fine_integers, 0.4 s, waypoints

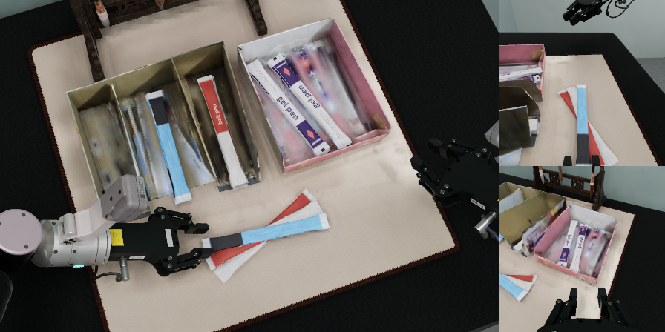R 419 -261 122, 78 41 -47, 47 -88 1, 28. L 413 48 35, -12 -86 -49, -99 7 11, 28. Camera 179 49 1000, 31 -9 -95, -28 -96 0
41868,-26078,12213,-24272,-6054,-14659,2762,41278,4791,3498,15355,-15488,7754,2786

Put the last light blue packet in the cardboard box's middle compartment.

41901,-26002,12188,-24267,-6070,-14663,2819,41167,4407,2498,15493,-15380,7823,2839
